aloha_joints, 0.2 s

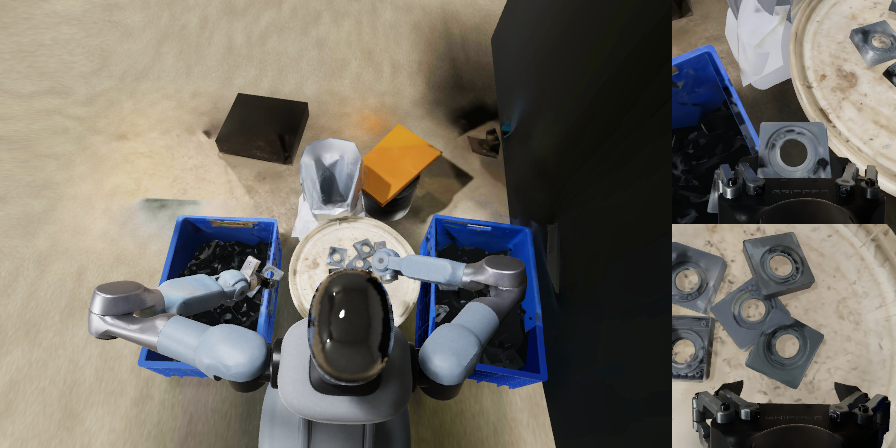R joints 7 49 -75 102 129 -21 58, 409 -138 66, 18 1 -98, 15 -99 2, 97. L joints -16 -17 95 -110 -81 14 -17, 395 275 90, 44 -23 -87, -49 -87 -2, 75. Camera -129 30 1471, 48 0 -87, 3 -100 2
[-0.283, -0.297, 1.661, -1.928, -1.415, 0.242, -0.297, 0.73, 0.123, 0.849, -1.316, 1.775, 2.257, -0.365, 1.021, 0.94]

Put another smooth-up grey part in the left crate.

[-0.276, -0.244, 1.663, -1.881, -1.391, 0.216, -0.223, 0.33, 0.115, 0.951, -1.296, 1.727, 2.312, -0.336, 1.079, 0.94]
